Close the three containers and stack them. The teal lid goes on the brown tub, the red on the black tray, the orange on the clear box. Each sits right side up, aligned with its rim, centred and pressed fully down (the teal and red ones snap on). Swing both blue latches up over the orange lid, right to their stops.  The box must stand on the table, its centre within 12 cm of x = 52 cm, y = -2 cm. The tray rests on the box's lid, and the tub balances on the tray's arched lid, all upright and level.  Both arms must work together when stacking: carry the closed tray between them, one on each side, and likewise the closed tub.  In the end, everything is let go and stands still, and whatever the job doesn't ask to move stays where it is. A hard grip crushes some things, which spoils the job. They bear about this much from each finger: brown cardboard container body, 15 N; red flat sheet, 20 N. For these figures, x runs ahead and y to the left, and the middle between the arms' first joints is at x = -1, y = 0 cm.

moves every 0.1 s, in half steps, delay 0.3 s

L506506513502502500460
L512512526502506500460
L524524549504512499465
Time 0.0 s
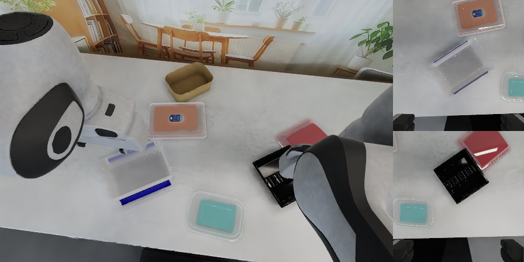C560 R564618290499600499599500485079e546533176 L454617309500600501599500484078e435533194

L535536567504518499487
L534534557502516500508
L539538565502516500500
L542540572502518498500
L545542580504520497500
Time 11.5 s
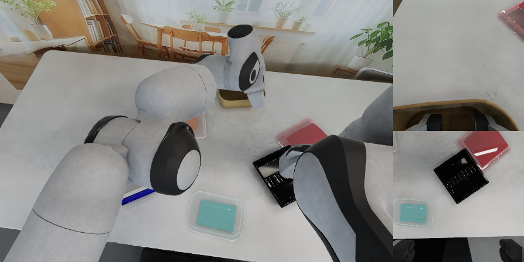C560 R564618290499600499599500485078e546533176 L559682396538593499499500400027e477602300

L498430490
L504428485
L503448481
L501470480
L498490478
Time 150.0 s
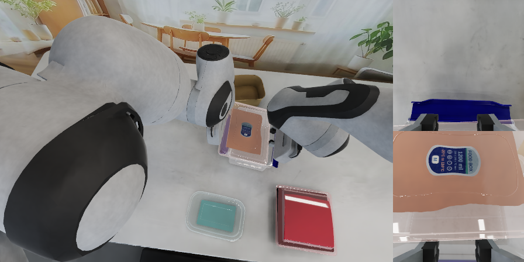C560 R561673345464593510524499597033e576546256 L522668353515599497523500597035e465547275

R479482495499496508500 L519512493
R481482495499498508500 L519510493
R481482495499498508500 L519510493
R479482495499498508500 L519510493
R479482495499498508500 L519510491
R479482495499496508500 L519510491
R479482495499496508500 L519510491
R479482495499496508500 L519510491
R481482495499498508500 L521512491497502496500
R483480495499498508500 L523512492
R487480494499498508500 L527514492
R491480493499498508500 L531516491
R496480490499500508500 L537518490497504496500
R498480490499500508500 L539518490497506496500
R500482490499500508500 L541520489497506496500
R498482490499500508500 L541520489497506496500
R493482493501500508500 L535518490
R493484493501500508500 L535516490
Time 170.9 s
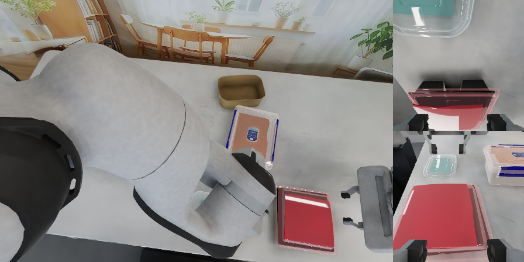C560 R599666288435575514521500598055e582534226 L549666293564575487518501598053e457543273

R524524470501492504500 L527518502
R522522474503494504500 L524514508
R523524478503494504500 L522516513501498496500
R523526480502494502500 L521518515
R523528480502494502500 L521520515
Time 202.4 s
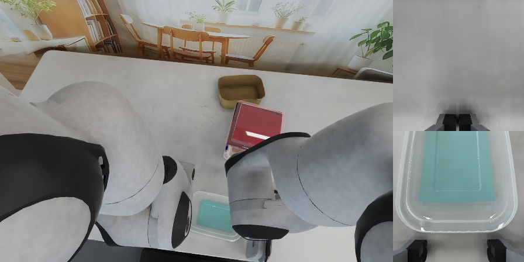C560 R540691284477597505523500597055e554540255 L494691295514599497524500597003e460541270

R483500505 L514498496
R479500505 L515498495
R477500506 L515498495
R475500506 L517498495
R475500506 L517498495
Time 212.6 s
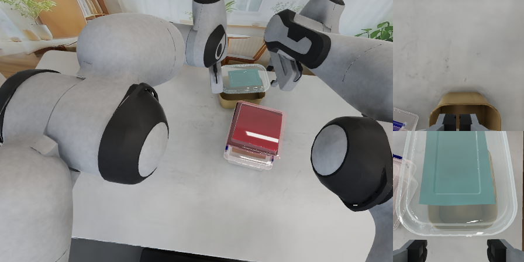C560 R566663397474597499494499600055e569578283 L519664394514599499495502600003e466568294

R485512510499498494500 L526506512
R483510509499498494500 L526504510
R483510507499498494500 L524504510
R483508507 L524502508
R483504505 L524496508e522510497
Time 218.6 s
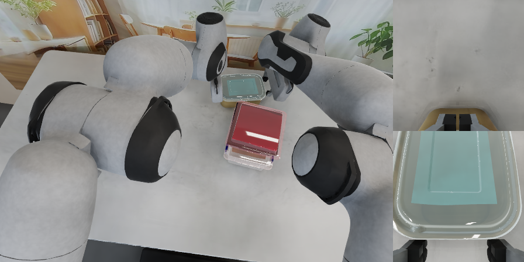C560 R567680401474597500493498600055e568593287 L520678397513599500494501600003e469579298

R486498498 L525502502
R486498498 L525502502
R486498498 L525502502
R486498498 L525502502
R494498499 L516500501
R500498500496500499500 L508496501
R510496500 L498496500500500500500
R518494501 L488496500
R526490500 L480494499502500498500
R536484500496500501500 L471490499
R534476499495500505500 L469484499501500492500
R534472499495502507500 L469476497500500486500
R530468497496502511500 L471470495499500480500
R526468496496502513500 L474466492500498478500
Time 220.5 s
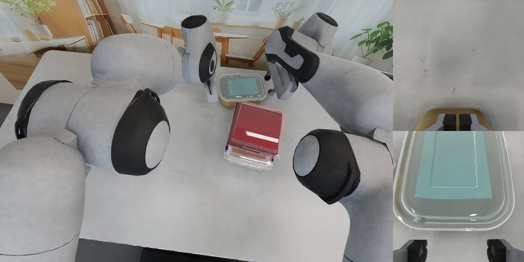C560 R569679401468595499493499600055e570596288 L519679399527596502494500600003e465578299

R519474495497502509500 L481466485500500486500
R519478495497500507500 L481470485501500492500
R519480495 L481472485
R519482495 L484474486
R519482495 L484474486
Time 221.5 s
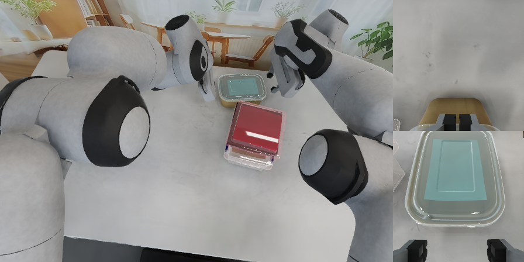C560 R570675401461592498493499600055e572596287 L518675398539592503494500600003e458574299

R496502499 L504504497
R496502501 L504506501
L503504506
L501502506
L501502508
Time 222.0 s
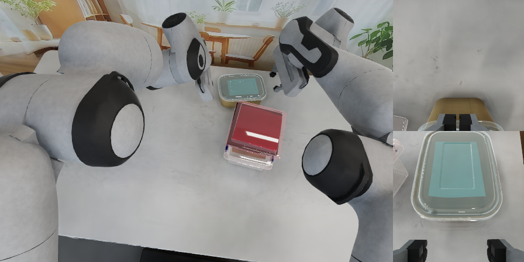C560 R572673401460591498494500600055e573596287 L516673396539592502494500600003e457571298

L501502508
L501502508
L501502508
L501502506
L501502506
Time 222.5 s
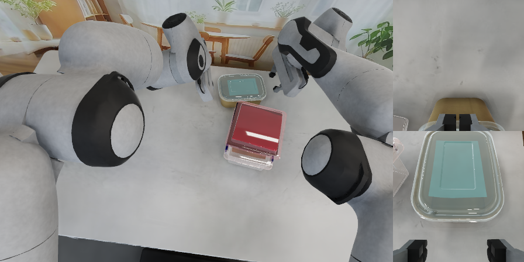C560 R572674400461592497493500600055e573596287 L516673396539592502494500600003e457571298

L501504506
L501504506
L503504504
L502504502
hold
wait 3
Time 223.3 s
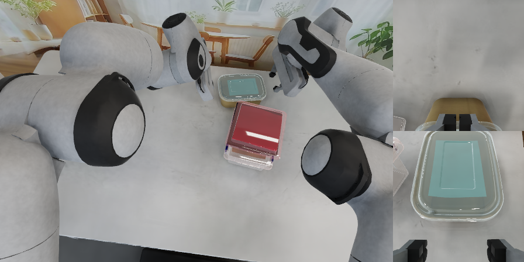C560 R572674400461592497493500600055e573596287 L516673397539592503494500600003e457572298

hold
hold
hold
hold
hold
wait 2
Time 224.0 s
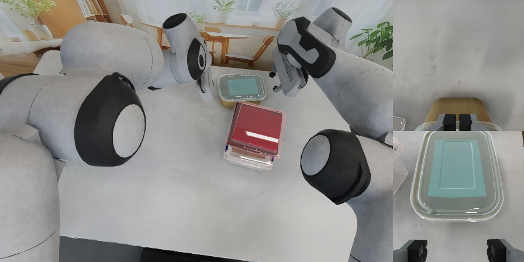C560 R572674401461592497493500600055e573597287 L517673397539592502494500600003e457572298

hold
R500508500500502500500 L500510502
R500516498 L503520506
R500534498 L507538507500502500500
R498548500500504500500 L509556509
R496554503 L509560509
R495552505 L508558511
R495542507 L506546511
R495530507 L504536512
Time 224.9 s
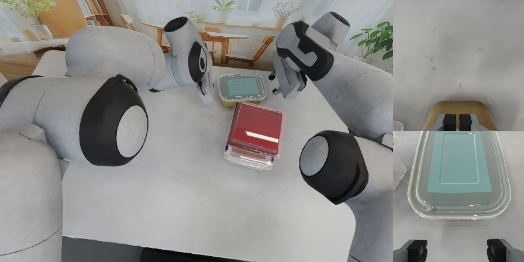C560 R572678400461592496494501600055e573598287 L517677396539592501494501600003e458574299

R493520509 L506526511
R491516508 L510522511
R487512508 L514518510
R483510507 L518516509
R483506505 L518512509
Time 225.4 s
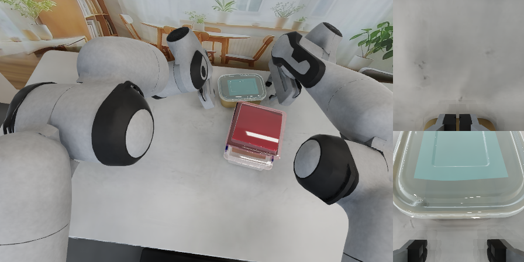C560 R571685399461592496495502600055e572603288 L518685397540592501494501600003e459580301

R485504505 L516508510
R486502502 L511506508
R488502502 L509506509
R490502500 L508506509
R490502500 L508506509
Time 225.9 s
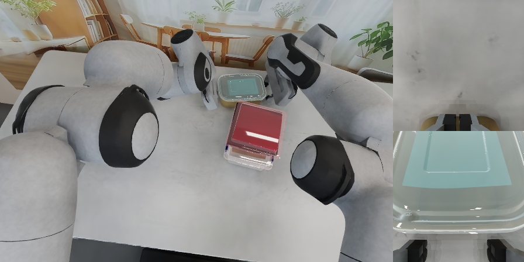C560 R568687400461592497495501600055e571603288 L522686397540592501496501600003e461582302

R489502498 L507506507
R489502498 L507506507
R487502496 L507506507
R487500496 L507506507
R487500496 L507506505
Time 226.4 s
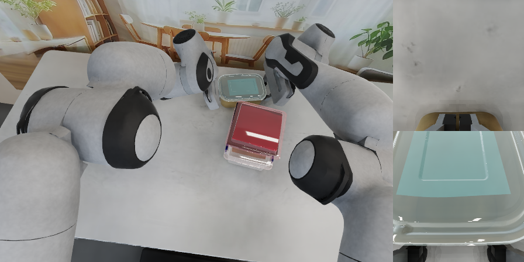C560 R567687400462592497495501600055e570603288 L523686397540592501496500600003e461583302

R485498496 L509506505
R485498496 L511506502
R483498495 L511506502
R483498495 L511504502
R485498494 L511504502
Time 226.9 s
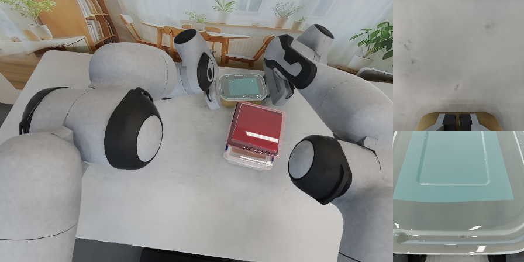C560 R566687401462592497495501600055e570603288 L524686398540592502496500600003e462584302

R485496494 L510504500
R485496494 L510504500
R485494492 L510504500
R485494492 L510502498
R482492491 L510498498
R485492492 L510496496
R485492494 L510492496
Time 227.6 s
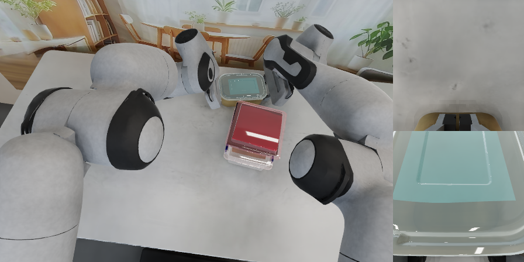C560 R566687401463593499495500600055e570602288 L524687398539592502495500600003e462584302

R485490496 L510488496
R485488496 L510482496
R486486498 L510478496
R483484497 L510472496
R483482497 L509468494
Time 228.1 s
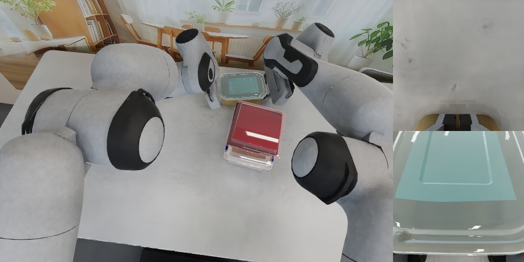C560 R566685400463593499496500600055e570599288 L524687398539592503494499600003e462584302

R483480495497496505500 L509464494
R483480495497496505500 L507460493
R483484493497496505500 L507466493
R482490491497496505500 L507472491
R482496491495496507500 L506476489
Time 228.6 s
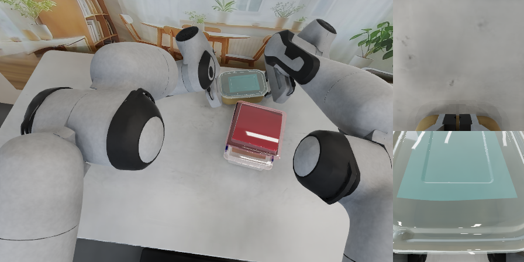C560 R567682401464593500497499600055e570597288 L524685399539592503494499600003e462584302

R480500491495496507500 L506480489
R480502491495496507500 L506482489
R480502491495496507500 L506482489
R480502491495496507500 L506482489
R480502491495496507500 L507482491
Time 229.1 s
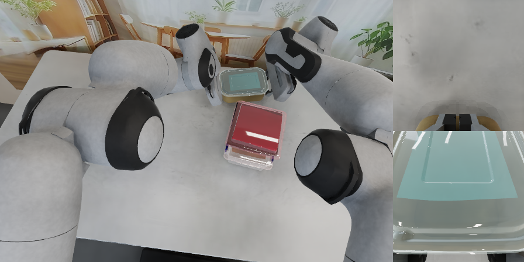C560 R567680401464593500497499600055e570596287 L524683399539592503495499600003e462583301

R480502491495496507500 L507482491
R480502491495496507500 L507482491
R480502491495496507500 L507482491
R480502491495496507500 L507482491
R480502491497496507500 L507482491
R480498491497496507500 L507478491
R480496491497496507500 L507474491
R481490493497496507500 L507466491
R479484493497496505500 L507458491
R478478491497496505500 L506450489
R478474489495496505500 L508444487
R478468487495496507500 L508438485
R477462483495496507500 L507432483
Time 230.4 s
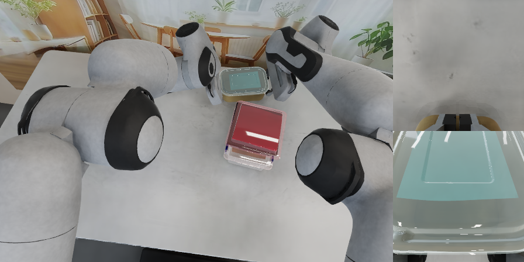C560 R567679401464593500497499600055e570595287 L524682400539592503495499600003e462582301

R476456479493496507500 L507426479
R476448477493496507500 L506420475
R476440474493496507500 L506412473498502500500
R473434472493496507500 L505406471
R473428470493496507500 L505402469
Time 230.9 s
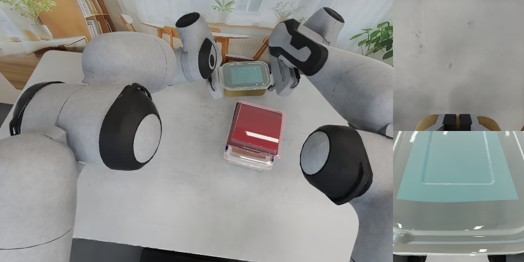C560 R567672401464593502498497600055e571590286 L525674400539592503495499600003e462578300

R473426468493496505500 L505400467498502498500
R473428468491496506500 L504404465
R473432468491496506500 L504408465
R473442468491496508500 L502418463498504498500
R470450466493496507500 L502426463
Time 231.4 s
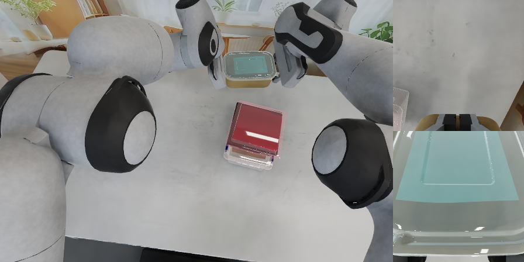C560 R568659400464593503500497600055e571580283 L525660399538592502496499600003e461571297

R471462460493496507500 L504438459
R473468456493498507500 L505446455498504498500
R473478448493498507500 L506456448497506496500
R474486441493500507500 L507462442499508496500
R477492431495502505500 L508470434499510496500
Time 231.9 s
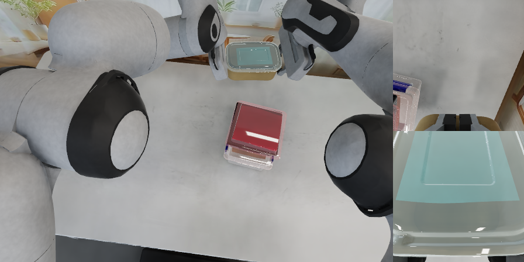C560 R568648397464593503502497600055e571571279 L525649397538593501498500600003e460564293

R475496423497504505500 L509474428499514496500
R476498415497506505500 L510476421501516494500
R475496409497506505500 L509476418501516494500
R476496403497508505500 L508476414501518494500
R476494401498508502500 L510476409503518493500
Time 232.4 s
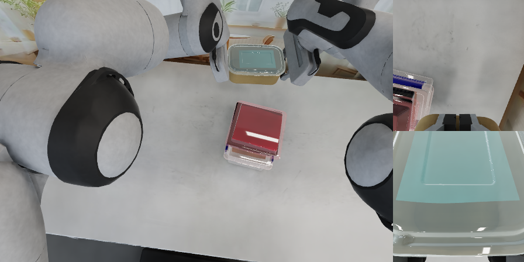C560 R569645388463593503507499600055e571561273 L526646391537593498502501600003e460558289

R476494399498508502500 L509476407503518491500
R476492399498508502500 L509478405503516491500
R474492399500508502500 L507478406503516491500e490442439
R472492401500506502500 L507478408503516491500
R473492407500506502500 L506480410503516493500
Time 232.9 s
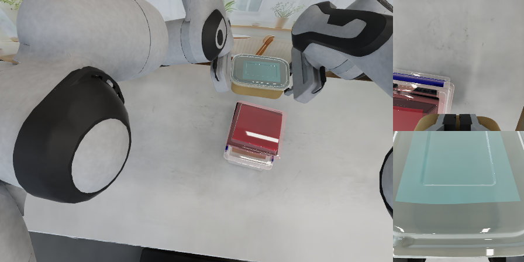C560 R570645373463593506516500599055e569549262 L528644380536593494511502599003e459552284

R472492413500504502500 L506480412503516493500
R473492421500502502500 L507482418503514493500
R474494429502500502500 L508484422505512493500
R474496439503498504500 L507488428505512493500
R475498447503496504500 L505492432503510495500
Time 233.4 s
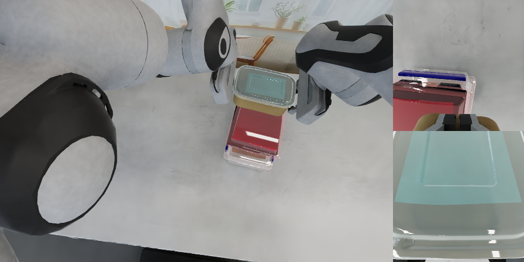C560 R570644357464593509527501596055e566539251 L529643368536593490521503598003e458546278

R474498466503494504500 L503494445503508495500
R474504478504492501500 L502500451503506495500
R475508486504490501500 L501504457503506493500
R474510492504488501500 L502506461503506493500
R475512498503488504500 L500508464503504493500
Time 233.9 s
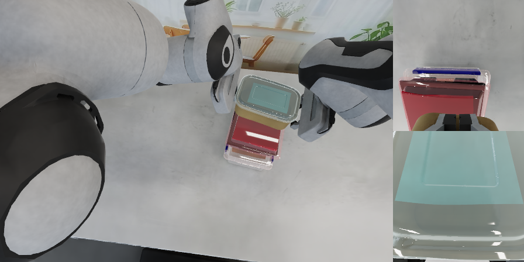C560 R570644345464593511533502594055e563534243 L530642360535593488526502597003e457543274

R476512502503488504500 L501508467503504493500
R477512506505488503500 L501508469503504495500
R477514510505488503500 L501510471503502495500
R478516512505488503500 L502514473503502495500
R476512514505486503500 L500510474503502495500
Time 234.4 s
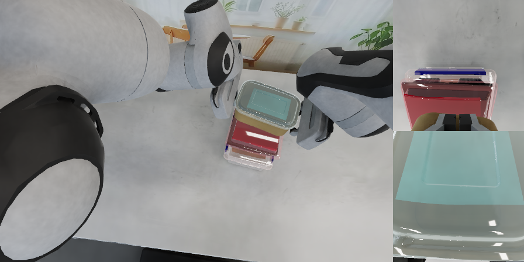C560 R570647342465593511535502594055e562533241 L530644358536593488528502596003e458543273

R476508516505486503500 L500508476501502494500
R477504518505486503500 L500504478501502494500
R477502520505486503500 L501502480501502494500
R477502520505486503500 L501500482501502494500
R477502520503486504500 L501500482501502494500
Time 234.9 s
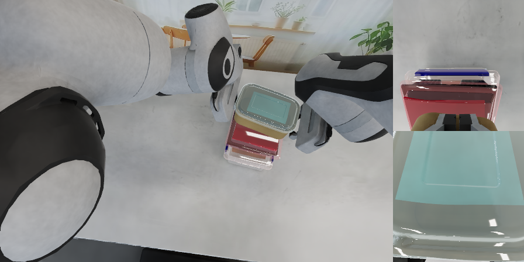C560 R570649341465593512535501594055e562533241 L530646357535593488528502596003e458543273

R477502520503488504500 L501500482
R477502520503490504500 L501498484
R477502520503490504500 L501496484
R477502520501490504500 L501496484
R477502518501490504500 L501496484
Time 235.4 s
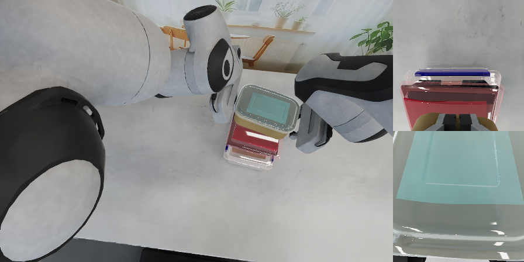C560 R570649341465593512534500594055e562533241 L530647356536592488528501596003e458543273

R477502518501490504500 L501496484
R477502518501490504500 L501496484
R477502518501490504500 L501496484
R477502518501490504500 L501494484
R477502518501490504500 L501494484
R477506520501490504500 L499500482501502496500
R477508520501492504500 L499504480
R477510522501492504500 L497508478501504496500
R477512522501494504500 L496510476501504496500
R477514522501494504500 L494510477501506496500
R479514524501494504500 L494510477501504496500
R479516524501496504500 L495512479
R481516523503496504500 L495512481
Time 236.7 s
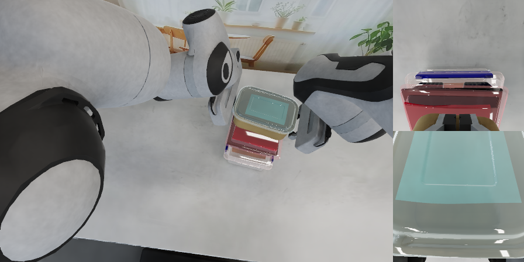C560 R569649341465593512533500594055e562534241 L529649355536592488529501596003e458543273

R481518523503496504500 L495512483
R483518523503496504500 L497514482
R483518523503496504500 L499514482
R485518523503496504500 L499514484
R485514523503494504500 L499510484
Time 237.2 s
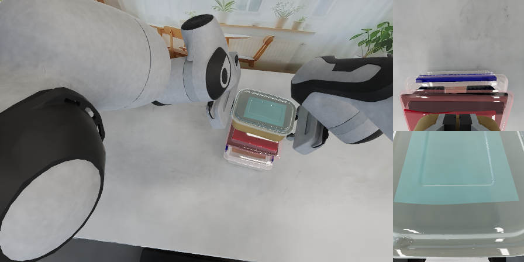C560 R569651341465593512534501594055e562534243 L528651355536593489530500595003e458543273

R485510523503494504500 L499506484
R486508525503494504500 L501504484
R486506525503496504500 L501502484
R486506525503496504500 L499500484
R488504524 L502500486
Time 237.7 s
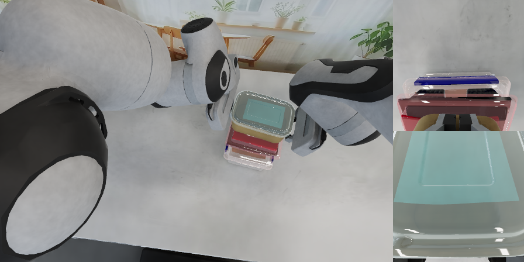C560 R568653341465593512534501594055e563535244 L528653354536593488530500595003e458543274

R488502524 L502498486
R488502524 L502498488
R488502524 L502498488
R488502524 L502498488
R488502524 L502498488
R488502524 L502498488
R488502524 L502498488
R488502524 L502498488
R488502524 L502498488
R495502517502500500500 L497500492
R502500510502502498500 L494502499
R509498507 L484502503
R518498501 L475502506
R530496497 L461498510
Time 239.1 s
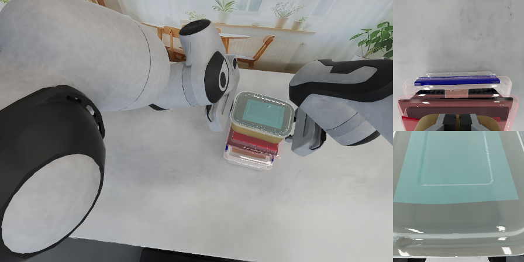C560 R569653341465593512533501594055e563535244 L528653354537592488530500595003e457543274

R543494493 L448496514
R553490489 L440492516
R557486487 L437490514
R552484486 L441486511
R546482486 L446484507
